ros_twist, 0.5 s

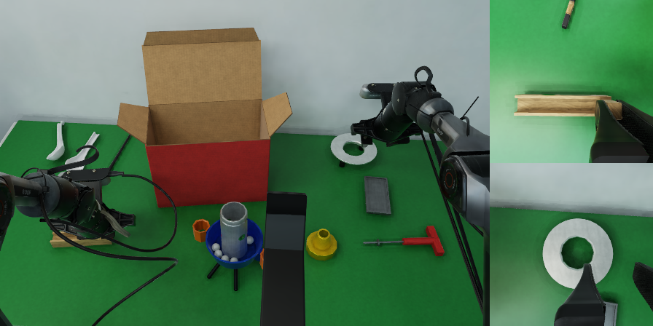R 564 -247 81, 47 4 -88, 8 -100 0, 49. L 322 306 45, 44 5 -90, 12 -99 1, 14. Camera -196 11 752, 71 3 -70, 5 -100 0

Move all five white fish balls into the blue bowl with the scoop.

right_twist: {linear: {x: 0.000, y: 0.000, z: 0.000}, angular: {x: 0.00, y: 0.00, z: 0.00}}
right_gripper: {position: 0.050}
left_twist: {linear: {x: 0.000, y: 0.001, z: -0.002}, angular: {x: 0.00, y: 0.01, z: 0.02}}
left_gripper: {position: 0.042}
